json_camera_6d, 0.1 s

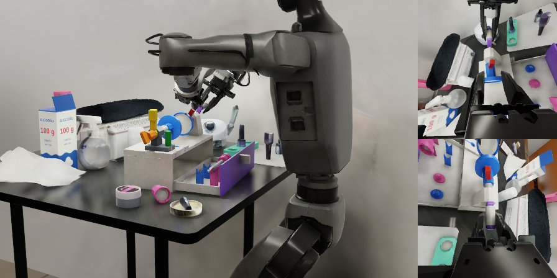R -17 -85 1333, -59 76 -26, -81 -56 19, 16. L -46 -87 1209, 1 39 92, 83 51 -22, 28. Camera 340, 1 -98 -21
{"right": {"position": [-0.017, -0.085, 1.333], "rotation": [-0.003, -0.324, -0.946, -0.808, -0.557, 0.193], "gripper": 0.016}, "left": {"position": [-0.046, -0.087, 1.209], "rotation": [0.556, -0.768, 0.317, 0.831, 0.511, -0.220], "gripper": 0.028}}

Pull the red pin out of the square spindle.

{"right": {"position": [-0.017, -0.085, 1.333], "rotation": [-0.003, -0.323, -0.946, -0.808, -0.557, 0.192], "gripper": 0.013}, "left": {"position": [-0.046, -0.086, 1.210], "rotation": [0.562, -0.765, 0.315, 0.827, 0.519, -0.215], "gripper": 0.028}}
